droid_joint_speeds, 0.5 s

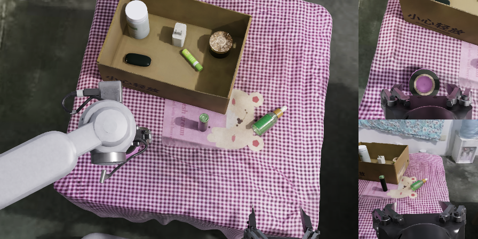R joints -112 72 26 123 10 -14 3, 305 -190 157, 81 15 -56, 18 -98 -1, 88. L joints 39 -59 25 -95 -109 25 -76, 405 145 38, 20 5 -98, 26 -97 0, 84. Camera 125 -39 1172, 30 6 -95, 20 -98 0

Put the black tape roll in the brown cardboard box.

[0.00, 0.00, 0.00, 0.00, 0.00, 0.00, 0.00, 0.00, 0.00, 0.00, 0.00, 0.00, 0.00, 0.00, 0.00, 0.41]
